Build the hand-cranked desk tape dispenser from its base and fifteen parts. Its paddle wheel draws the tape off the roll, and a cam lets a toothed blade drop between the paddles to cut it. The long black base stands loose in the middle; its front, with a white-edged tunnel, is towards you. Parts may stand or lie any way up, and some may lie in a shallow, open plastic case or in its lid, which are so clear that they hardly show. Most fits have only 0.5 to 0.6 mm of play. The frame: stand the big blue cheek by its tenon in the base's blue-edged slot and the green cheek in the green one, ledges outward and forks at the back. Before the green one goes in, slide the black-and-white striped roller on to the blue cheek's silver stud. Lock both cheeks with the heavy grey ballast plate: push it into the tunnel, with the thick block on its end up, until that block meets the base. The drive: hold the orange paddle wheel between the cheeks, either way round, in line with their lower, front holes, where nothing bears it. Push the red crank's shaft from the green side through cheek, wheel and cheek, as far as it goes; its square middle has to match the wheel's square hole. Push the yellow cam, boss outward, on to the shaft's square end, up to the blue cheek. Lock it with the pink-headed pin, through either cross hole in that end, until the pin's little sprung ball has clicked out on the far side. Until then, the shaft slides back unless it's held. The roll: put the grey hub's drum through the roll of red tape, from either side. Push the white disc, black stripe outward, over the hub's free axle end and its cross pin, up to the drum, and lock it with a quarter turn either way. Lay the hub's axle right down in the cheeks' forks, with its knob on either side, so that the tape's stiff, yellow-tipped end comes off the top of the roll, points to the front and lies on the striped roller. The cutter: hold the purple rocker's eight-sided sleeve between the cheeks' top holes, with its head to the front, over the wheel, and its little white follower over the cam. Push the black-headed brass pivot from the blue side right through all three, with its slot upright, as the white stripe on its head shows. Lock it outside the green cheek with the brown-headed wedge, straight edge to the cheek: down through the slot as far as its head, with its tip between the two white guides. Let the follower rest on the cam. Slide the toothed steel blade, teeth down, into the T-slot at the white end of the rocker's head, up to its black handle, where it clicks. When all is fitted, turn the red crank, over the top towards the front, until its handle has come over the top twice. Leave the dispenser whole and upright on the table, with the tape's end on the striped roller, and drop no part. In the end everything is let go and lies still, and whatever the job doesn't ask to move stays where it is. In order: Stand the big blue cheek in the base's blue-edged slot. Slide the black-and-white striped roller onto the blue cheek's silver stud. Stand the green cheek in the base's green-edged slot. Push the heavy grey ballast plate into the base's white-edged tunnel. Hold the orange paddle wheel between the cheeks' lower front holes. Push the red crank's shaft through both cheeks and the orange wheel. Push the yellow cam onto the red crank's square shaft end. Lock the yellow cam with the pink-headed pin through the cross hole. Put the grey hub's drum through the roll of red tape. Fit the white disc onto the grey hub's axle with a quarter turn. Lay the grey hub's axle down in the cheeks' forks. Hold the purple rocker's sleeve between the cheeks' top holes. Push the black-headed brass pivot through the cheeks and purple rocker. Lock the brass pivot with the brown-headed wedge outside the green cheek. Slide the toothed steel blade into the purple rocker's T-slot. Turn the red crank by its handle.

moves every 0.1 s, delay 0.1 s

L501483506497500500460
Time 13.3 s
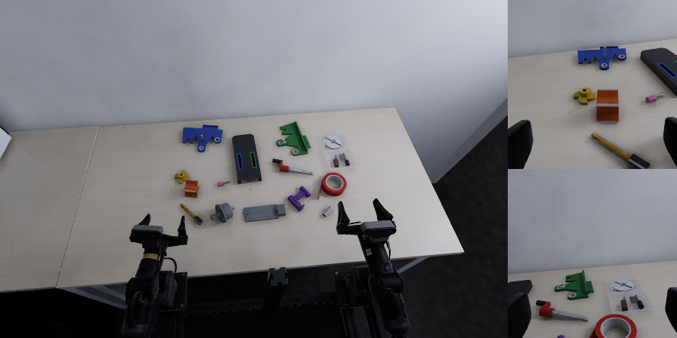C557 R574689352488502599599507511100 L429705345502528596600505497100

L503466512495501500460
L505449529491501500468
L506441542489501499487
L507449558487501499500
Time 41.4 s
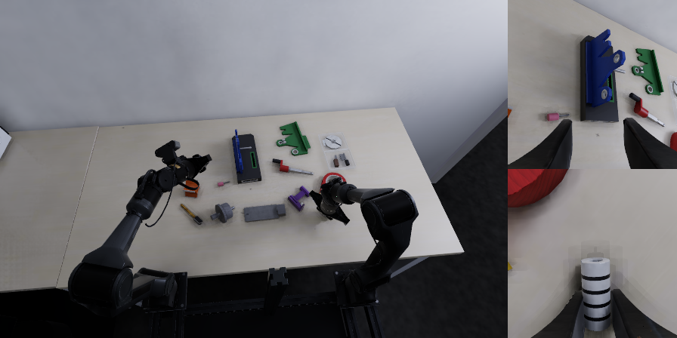C557 R565747367512599512571500430018 L454690385531564570583446512039

R481464507501491498490
R465463523505477497490
R454465536508465496490
R450471545510456494490
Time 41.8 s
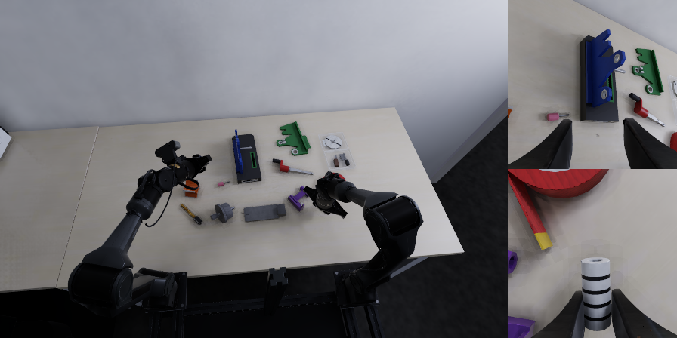C557 R556738372511598518584500445018 L454690385531564570583446512039

R451477549510451492490
R455484549511450489490
R456487550512449488490
R457488550513450487490
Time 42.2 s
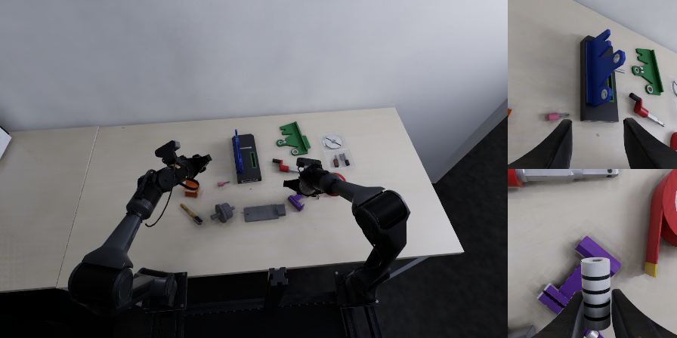C557 R541733387507595532600494496018 L454690385531564570583446512039

R457488551515450487490
R459489551516450486490
R460489550517450485490
R462489550518451483490
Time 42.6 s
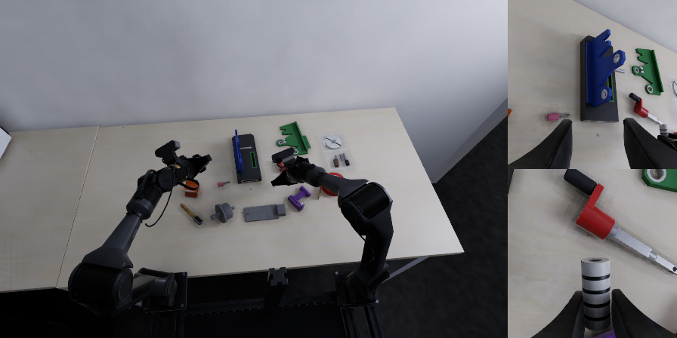C557 R529733402498589545585478547018 L454690385531564570583446512039

R464488550519452482490
R466487549520453481490
R468486549521454480490
R471484548522457479490
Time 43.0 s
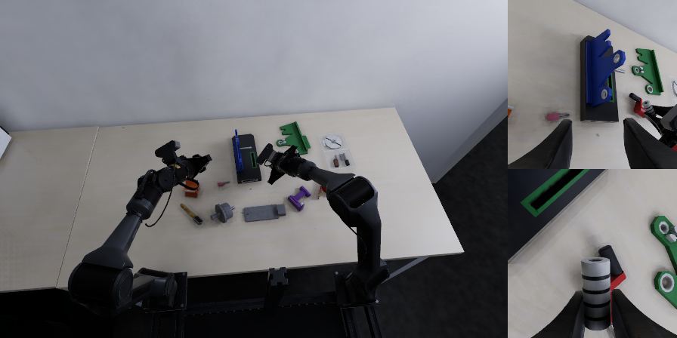C557 R517732416487582556544454577018 L454690385531564570583446512039

R476483549523459479490
R480482545522466481490
R482481541520472483490
R479483527514483490490
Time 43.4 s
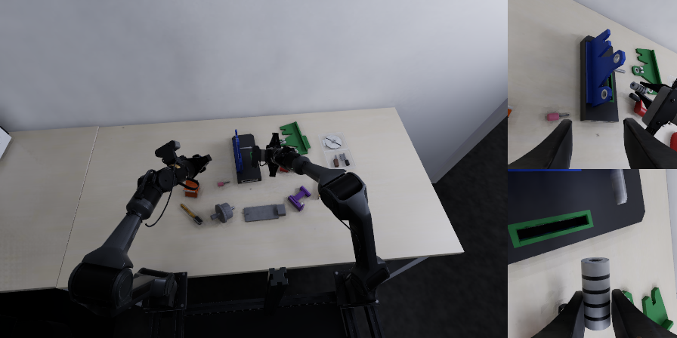C557 R509731428477573564498434575018 L454690385531564570583446512039

R476485516509491495490
R482487509505496499490
R488490505503498501490
R495491504
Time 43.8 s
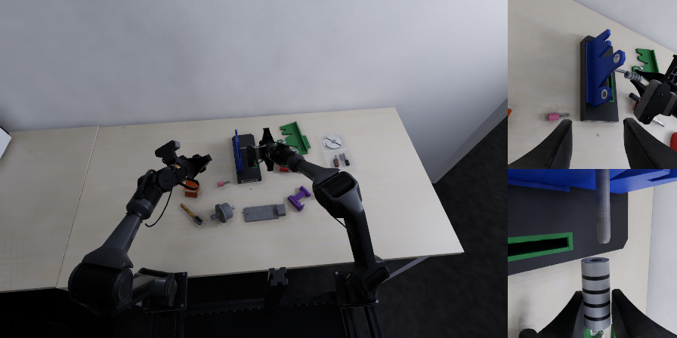C557 R504729432475570567489430570018 L454690385531564570583446512039

R498492504
R499491504
R499491504
R500492504
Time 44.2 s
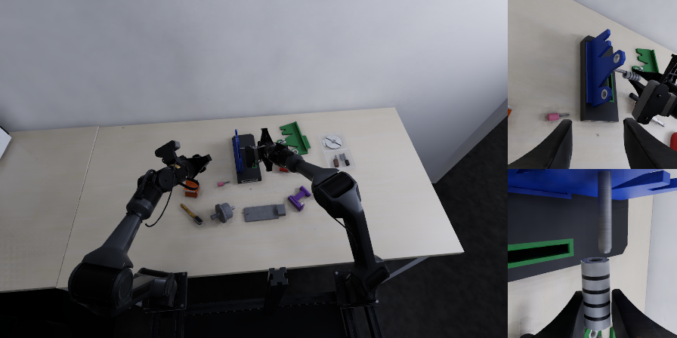C557 R502729432474570567488429570018 L454690385531564570583446512039

R500494503
R501496502
R501497501
R502498501
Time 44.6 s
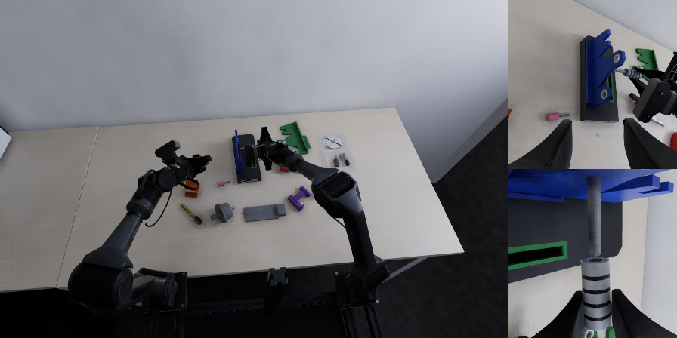C557 R502728432474569567489429569018 L454690385531564570583446512039

R502499501
R501499501
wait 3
R500498499
R501497499500499502490
R500498499
R500498499
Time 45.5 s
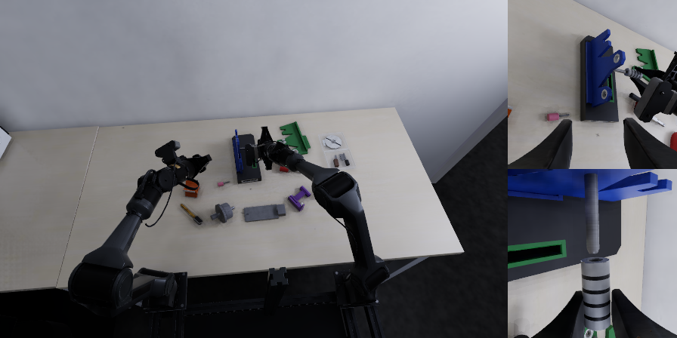C557 R503727432473569567490429569018 L454690385531564570583446512039

R498500498
R496501497
R495501497
R494501497
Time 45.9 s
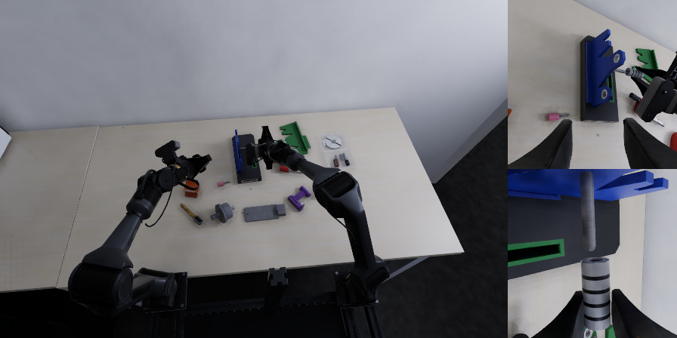C557 R503727432473569567490429570018 L454690385531564570583446512039

R494501497
R495501497
R495501497
R495501497
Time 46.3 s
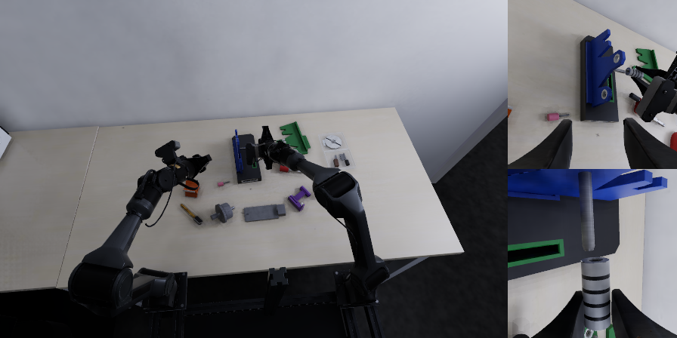C557 R503727432473569567491429570018 L454690385531564570583446512039

R495501497
R496501498
R497501498
R498501498
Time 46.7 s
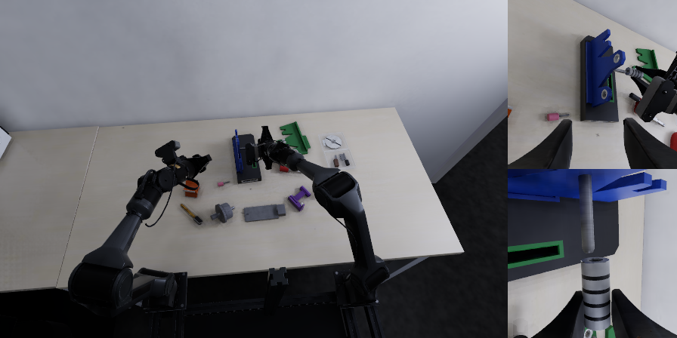C557 R502727432473569567490429569018 L454690385531564570583446512039

R499502499
hold
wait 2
R499501499
R497501499
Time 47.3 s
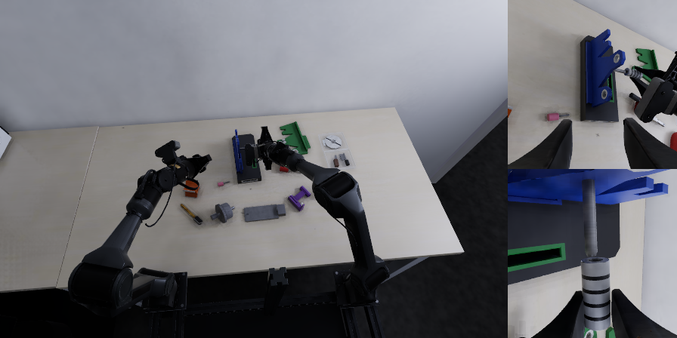C557 R502727432473569567490429569018 L454690385531564570583446512039

R497501499
R498501499
R499501500
R498502500
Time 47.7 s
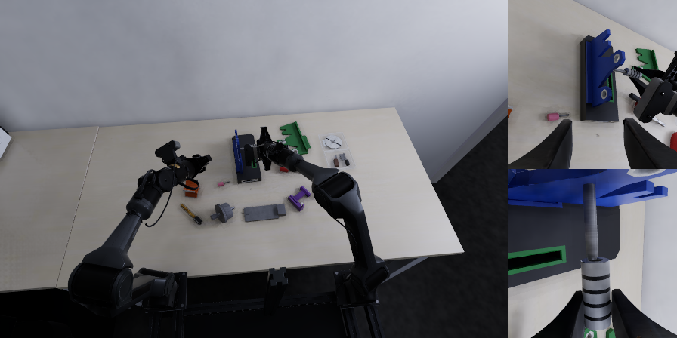C557 R501727432472569567490428569018 L454690385531564570583446512039

R498501499
R498501499
hold
R499500500
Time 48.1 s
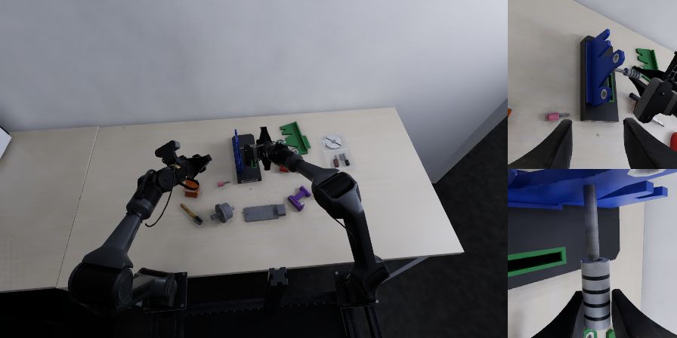C557 R501727431472569567490428569018 L454690385531564570583446512039

hold
R499500501
R499501501
R499501501
hold
R499501500
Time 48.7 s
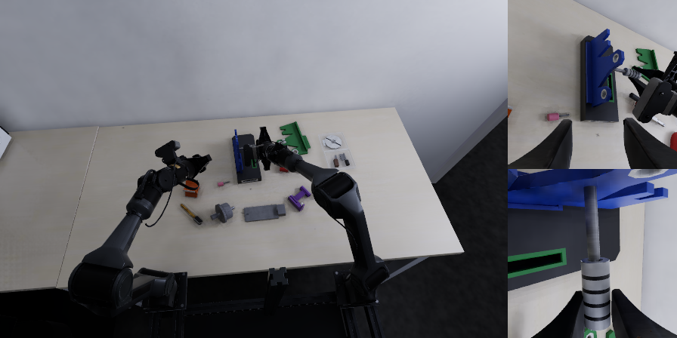C557 R500727432472569567490428569018 L454690385531564570583446512039

hold
R499501500
R498501500
R497500500
R498500500
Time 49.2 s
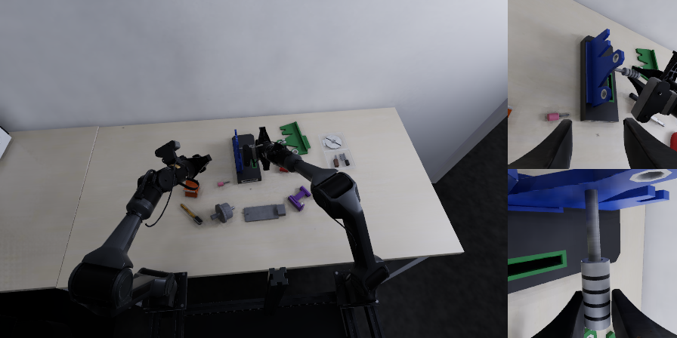C557 R500728431473569567490428569018 L454690385531564570583446512039

hold
hold
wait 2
R498500499500500499490
R495499499
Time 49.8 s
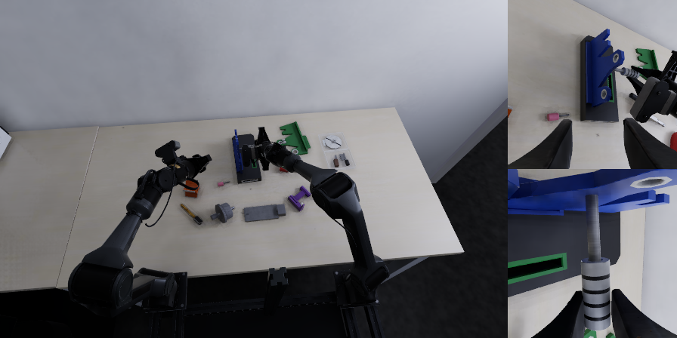C557 R499728431473569567490429569018 L454690385531564570583446512039

R492498499501499498490
R492498499
R493499499
R496499500
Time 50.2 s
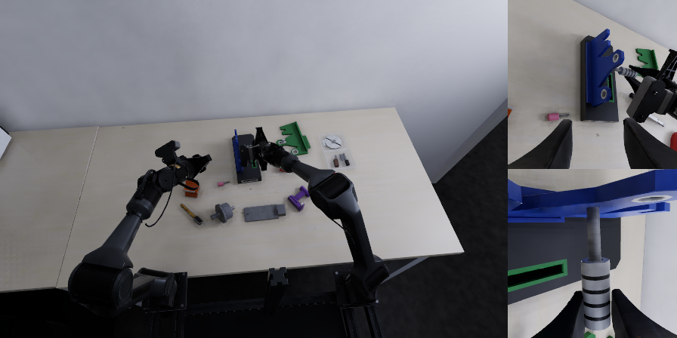C557 R497727431473569567488428569018 L454690385531564570583446512039

R497499500
hold
hold
hold
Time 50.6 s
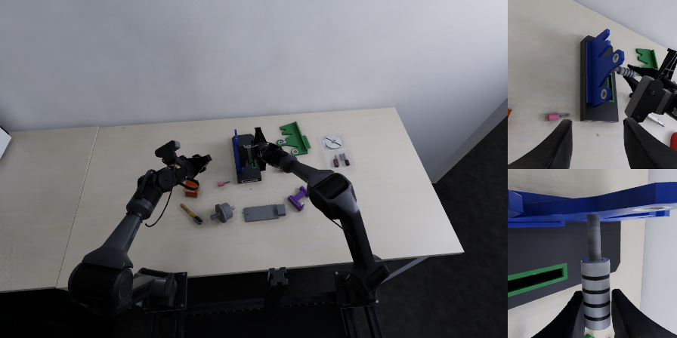C557 R496727431473569567488428569018 L454690385531564570583446512039

hold
R494499499
R490499499
R489499498
R489499498
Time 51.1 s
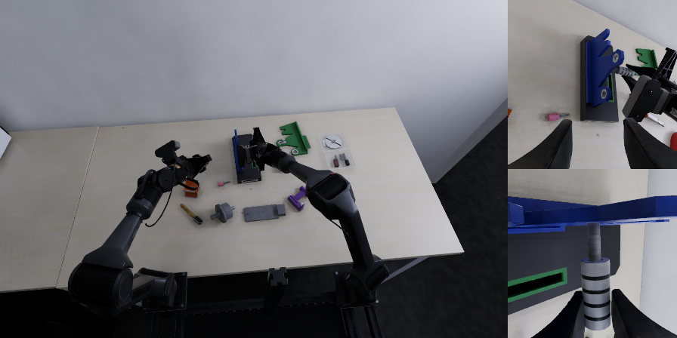C557 R494727431473569567487428569018 L454690385531564570583446512039

R491499499
R491499499
R491499499
R493499499
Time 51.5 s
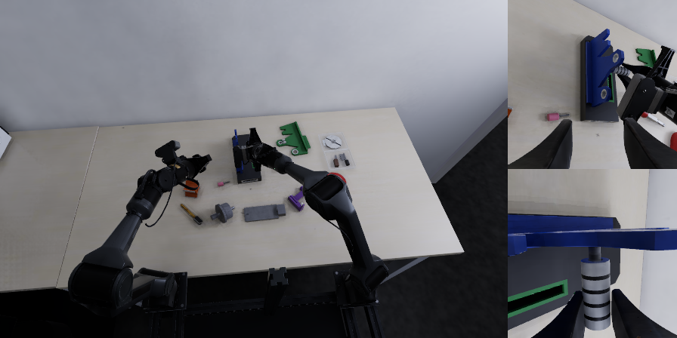C557 R491727430474569567487428569018 L454690385531564570583446512039

R494499499
R495499499
R496499500
R497499500
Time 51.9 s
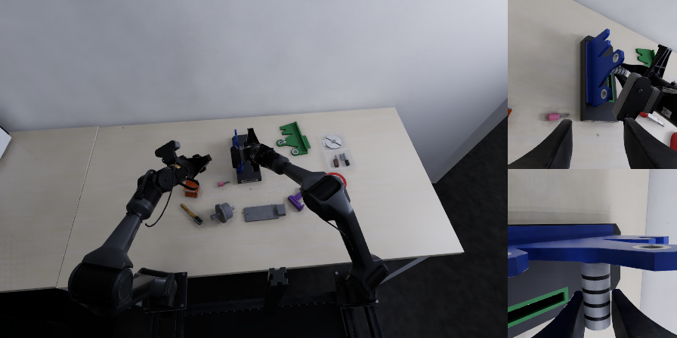C557 R489728430474569567487428569018 L454690385531564570583446512039

hold
hold
hold
R500499500500500500514
R500499500500500500507
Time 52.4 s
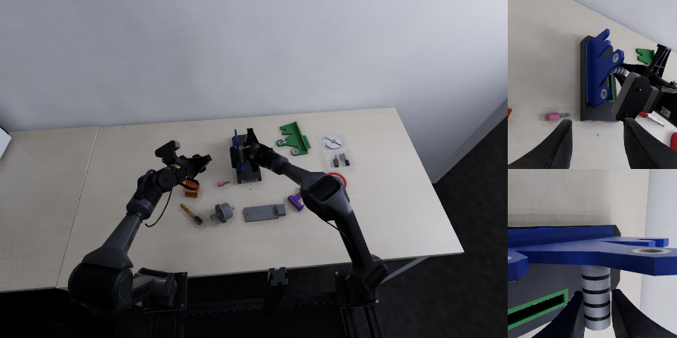C557 R489727430474569567487428569019 L454690385531564570583446512039

R500499500500500500505
hold
hold
hold
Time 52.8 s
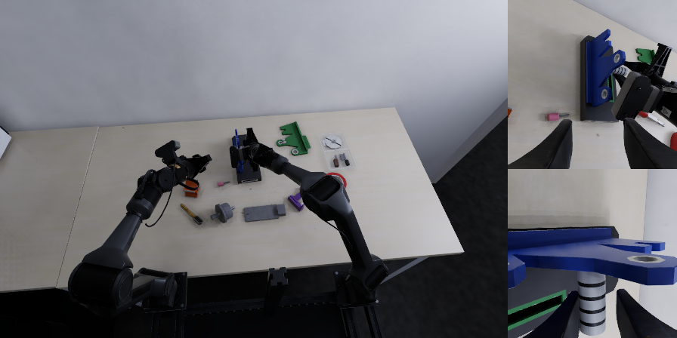C557 R489727430474569568488428568025 L454690385531564570583446512039

R503494494500500499507
R506487488500500500507
R513480481499502502505
R519474477498504503500
R536481489493515512500
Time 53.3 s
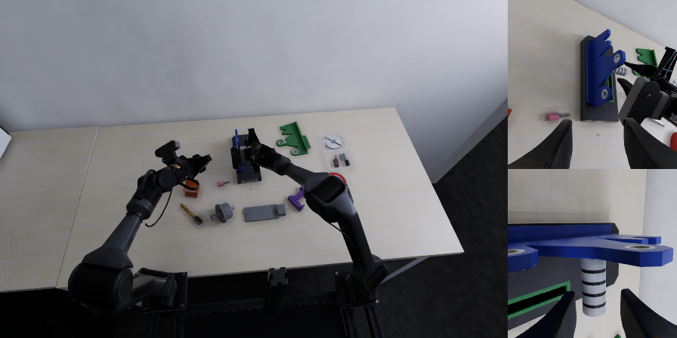C557 R491723426474569567488429569032 L454690385531564570583446512039

R552491502488525519500
R564504515484533526500
R572512524483538529500
R571514528484539531500
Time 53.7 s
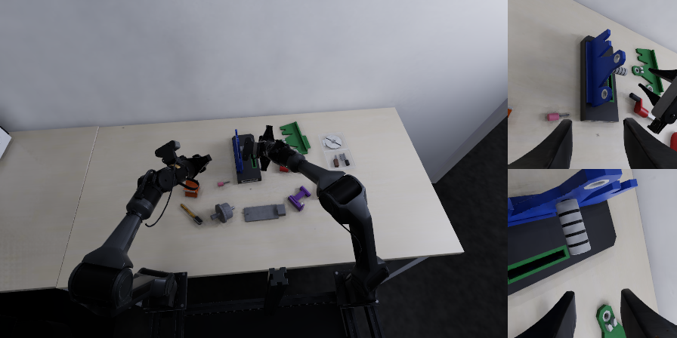C557 R509721428479574564526441576032 L454690385531564570583446512039

R568514528486539532500
R566514529489539532500
R567518528489540532500
R566524529490539531500
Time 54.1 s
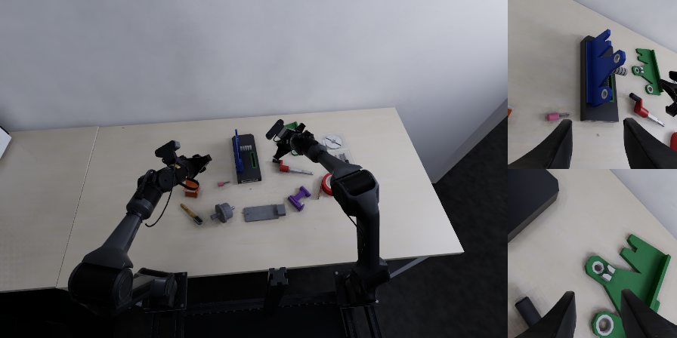C557 R530724437482576563573468560032 L454690385531564570583446512039

R566527530491538530500
R551527531495531525500
R537526531498523519500
R519524527500513511500
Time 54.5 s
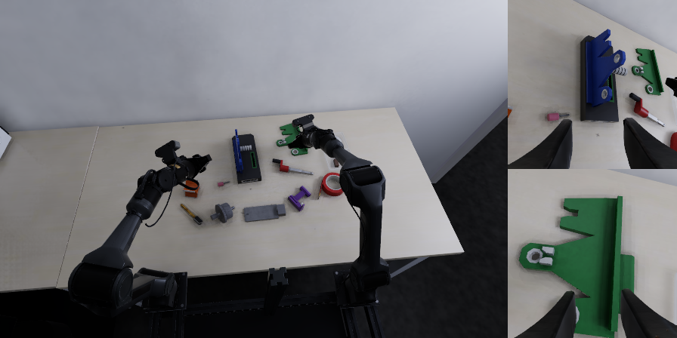C557 R548734446485577561595495529032 L454690385531564570583446512039

R507522524500507506500
R502514515501503503500
R501507508
R501502503
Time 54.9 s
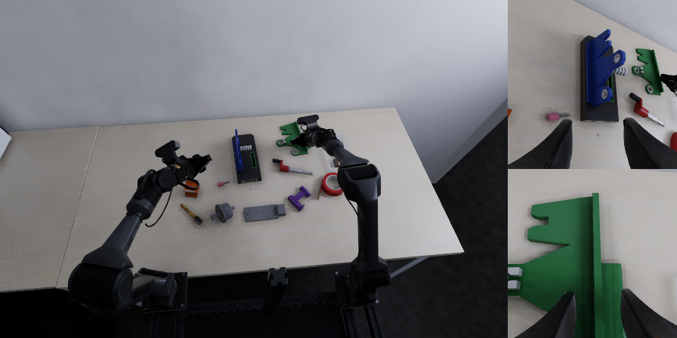C557 R549740451485577562597500524032 L454690385531564570583446512039

R501499503
R502499503
R502500503
R501500503
R501500502
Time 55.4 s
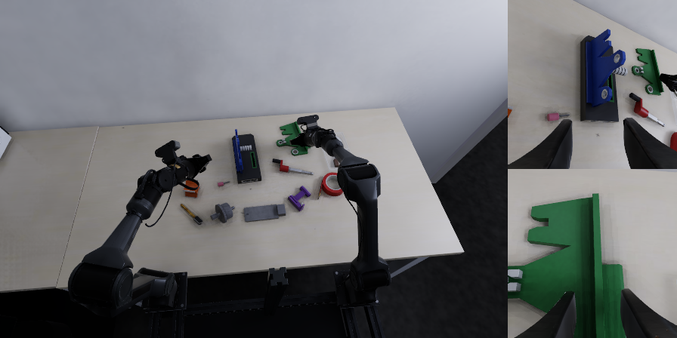C557 R549740452484576563597500524032 L454690385531564570583446512039

hold
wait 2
R501505503
R501508506
R501508505
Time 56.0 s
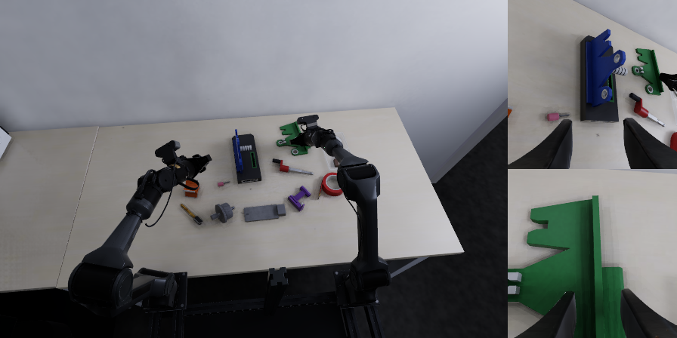C557 R549740452484576563597500524032 L454690385531564570583446512039

R501508505
R500506505
R500506506
R500506506
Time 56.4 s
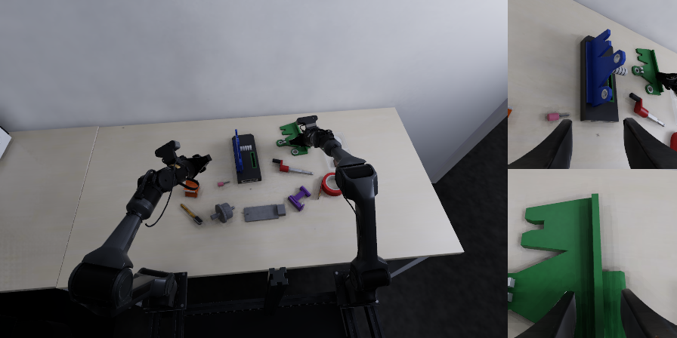C557 R548743454484576563597500524032 L454690385531564570583446512039

R501505504
R500505503
R500505502
R501504501
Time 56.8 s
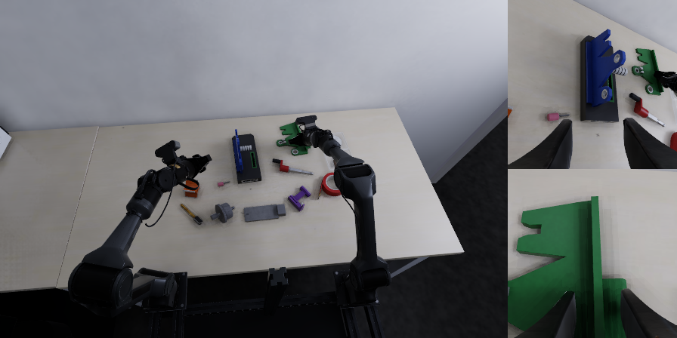C557 R548744456484576564597500524032 L454690385531564570583446512039

R501503500
R501503499
R501502498
R501502498
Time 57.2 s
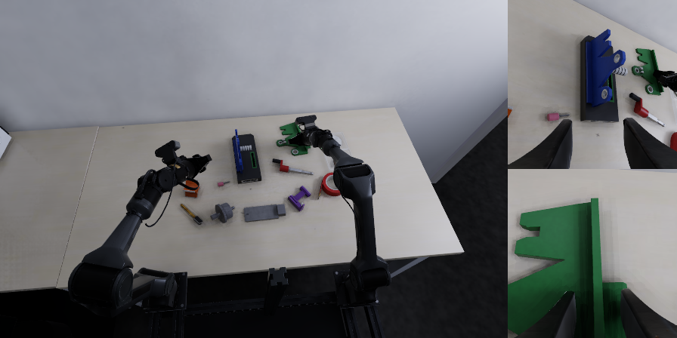C557 R548745457484575564597500524032 L454690385531564570583446512039

R501502498
R501502498
R501502498
hold
hold
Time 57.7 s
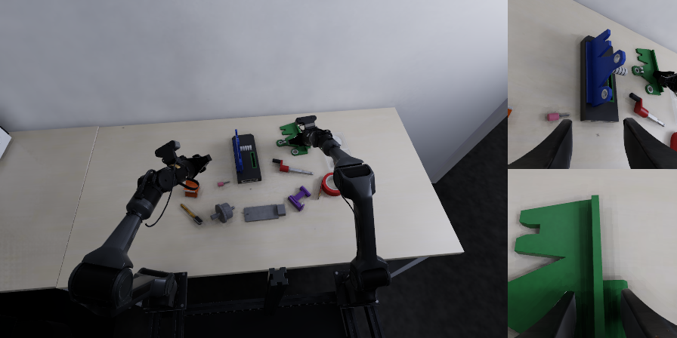C557 R548745456484576563597501524032 L454690385531564570583446512038

hold
R501500500499500499468
R500500500499500499468
R500500500500500500481
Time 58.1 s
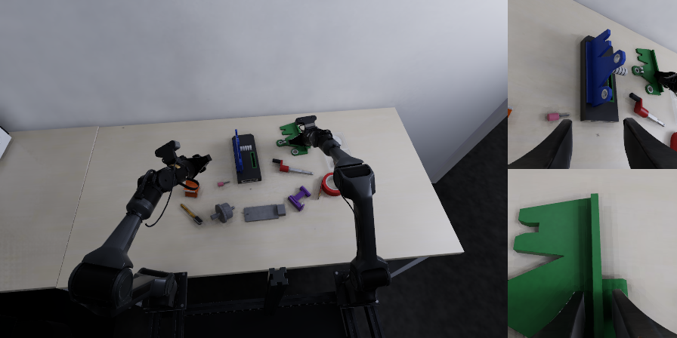C557 R548745456485577562597500524013 L454690385531564570583446512038

R499500500500500500494
R499500500500500500494
R500500500500500500494
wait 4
R499489499 L514500500495501499491
R499479499 L529499500490502497491
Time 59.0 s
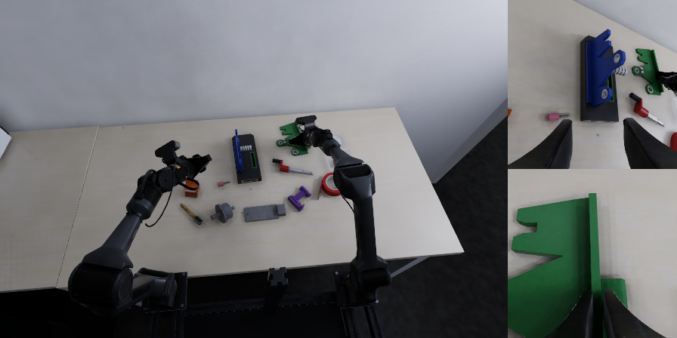C557 R549745456485577562597500524007 L454690385531565570584447513035

R495467492498500503494 L543497499485500497495
R491455487496501506494 L549497497483498498500
R476452469490502514494 L548495497484493500500
R463455453484502522494 L545493497485489501500
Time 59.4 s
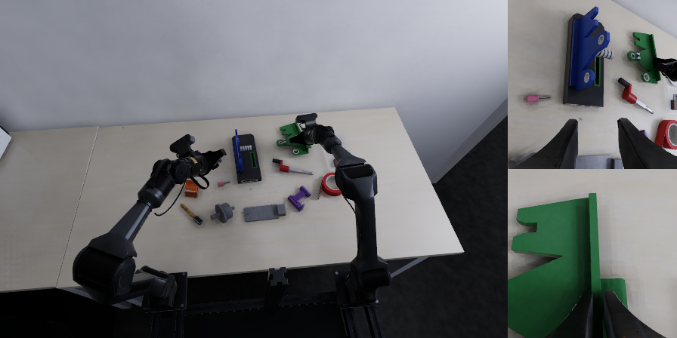C557 R547738451483581556597505523007 L469688385532574559582447521030

R451464438479501528494 L542490500490483502500
R443471431477499530494 L539488502493480502500
R439472429478497531494 L538488507499477500500
R439469429480497532494 L537489511502475499500
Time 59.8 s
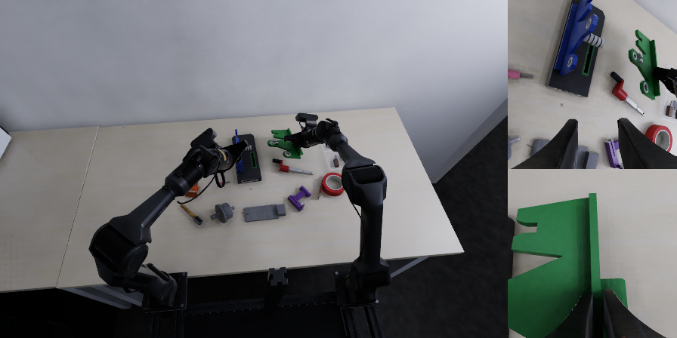C557 R533729431459584536591539513007 L483684386520579558577451540030

R442461432482497532494 L532498516504479498500
R445455435484496532494 L526507520505483498500
R453453445487496529494 L516515521503490499500
R460454453490496526494 L509518520502495500500
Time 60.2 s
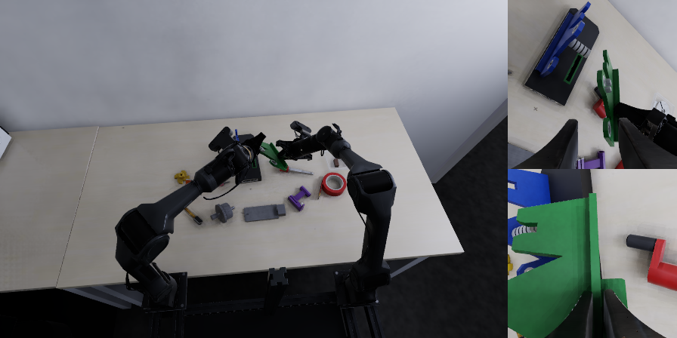C557 R517718411434572520574567502007 L492685392509576565567448553030

R474467470495497517494 L506512513
R485479483498497510494 L505505507
R492487492500498505494 L502501504
R494490495501498503494 L501501503
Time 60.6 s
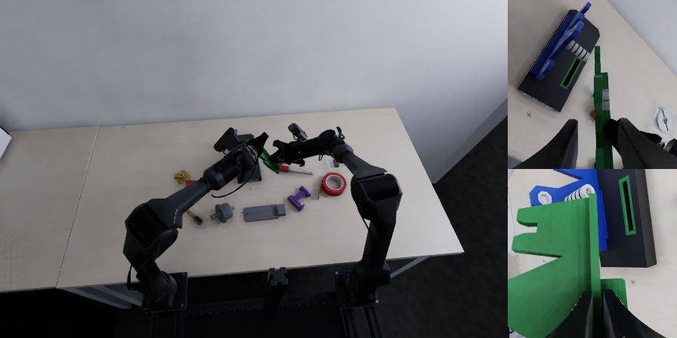C557 R512712405425564516565576499007 L494688394508575565567447552030

R495491495501498502494 L501501503
R495491495501498502494 L501501503
R496492496 L500500502
R497494497
